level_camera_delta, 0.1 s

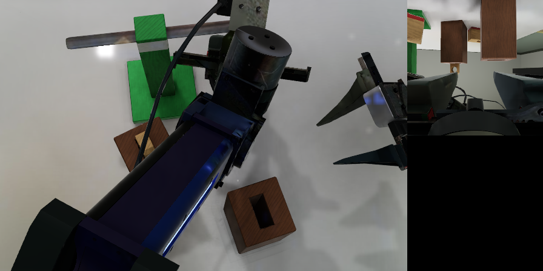R 168 628 182, -86 42 -28, 31 0 -95, 51. L 57 635 327, 12 61 78, -99 0 15, 16. Camera 802, 0 96 29, 100 0 0

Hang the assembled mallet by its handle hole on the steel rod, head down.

R500500500500500500501 L495501501498500500484
